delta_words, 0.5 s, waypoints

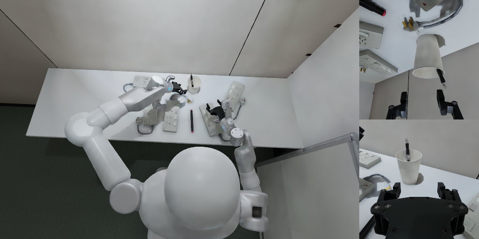R 213 978 458, -32 36 88, 93 -4 35, 60. L 28 934 535, 52 75 41, -68 7 73, 44. Camera 1132, 2 94 35, 100 -2 0

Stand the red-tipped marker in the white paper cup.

R left 26 down 4 near 15 tipnear 12 ccw 1 tipright 4 close 3 L left 34 up 31 near 53 tipaway 1 cw 12 tipleft 2 open 15
